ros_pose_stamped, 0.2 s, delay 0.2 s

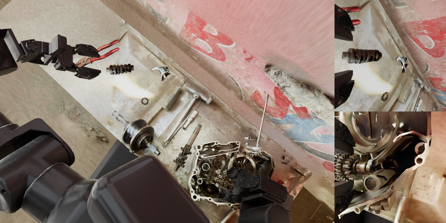R 199 -214 83, -20 15 -97, -97 -18 17, 47. L 302 446 102, 48 -57 -66, -77 -64 -1, 54. Camera 179 36 1007, 13 9 -99, 56 -83 0
right_pose: {position: {x: 0.1993, y: -0.2142, z: 0.0831}, orientation: {x: 0.757, y: -0.641, z: -0.125, w: 0.006}}
right_gripper: {position: 0.0466}
left_pose: {position: {x: 0.3020, y: 0.4458, z: 0.1021}, orientation: {x: 0.826, y: -0.387, z: 0.372, w: 0.170}}
left_gripper: {position: 0.0537}

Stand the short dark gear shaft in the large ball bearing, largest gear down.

right_pose: {position: {x: 0.1995, y: -0.2155, z: 0.1078}, orientation: {x: 0.757, y: -0.641, z: -0.125, w: 0.006}}
right_gripper: {position: 0.0000}
left_pose: {position: {x: 0.3021, y: 0.4459, z: 0.1021}, orientation: {x: 0.826, y: -0.388, z: 0.372, w: 0.170}}
left_gripper: {position: 0.0544}
